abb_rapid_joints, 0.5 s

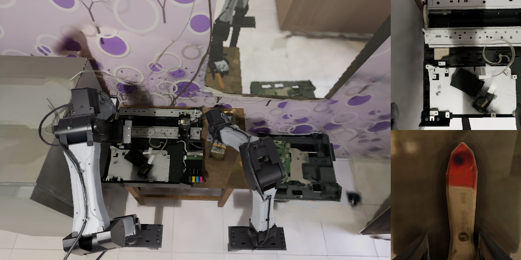R joints 22 117 73 -26 14 32, 422 -101 14, 40 -10 -91, -22 -98 1, 42. L joints 12 77 99 -85 5 11, 274 273 322, 47 1 -88, -1 -100 -1, 98. Camera -88 22 994, 49 -1 -87, 2 -100 2
T_ROB_R: MoveAbsJ [22.0,117.0,72.8,-25.7,14.0,32.3], vmax, fine, tool0;
T_ROB_R: g_MoveTo 42.3;
T_ROB_L: MoveAbsJ [12.0,77.1,99.2,-84.6,5.0,11.3], vmax, fine, tool0;
T_ROB_L: g_MoveTo 98.2;

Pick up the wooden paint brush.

T_ROB_R: MoveAbsJ [21.4,116.6,72.0,-25.7,13.7,31.8], vmax, fine, tool0;
T_ROB_R: g_MoveTo 0.0;
